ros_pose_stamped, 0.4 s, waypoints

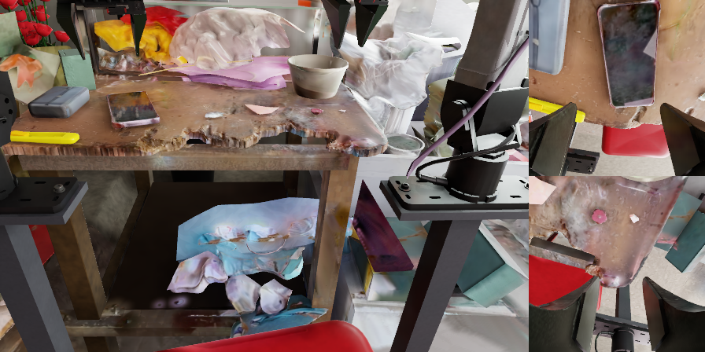R 299 -204 152, 26 10 -96, 31 -95 -1, 45. L 308 232 124, 29 7 -96, 28 -96 1, 87. Camera -407 -2 274, 86 -7 -51, -6 -100 3
right_pose: {position: {x: 0.2994, y: -0.2039, z: 0.1515}, orientation: {x: -0.978, y: -0.154, z: -0.138, w: 0.029}}
right_gripper: {position: 0.0452}
left_pose: {position: {x: 0.3079, y: 0.2319, z: 0.1236}, orientation: {x: -0.979, y: -0.139, z: -0.148, w: 0.014}}
left_gripper: {position: 0.0870}

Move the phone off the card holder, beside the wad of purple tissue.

right_pose: {position: {x: 0.3076, y: -0.1729, z: 0.0979}, orientation: {x: -0.978, y: -0.169, z: -0.123, w: 0.021}}
right_gripper: {position: 0.0440}
left_pose: {position: {x: 0.3131, y: 0.2169, z: 0.0764}, orientation: {x: -0.976, y: -0.162, z: -0.146, w: 0.027}}
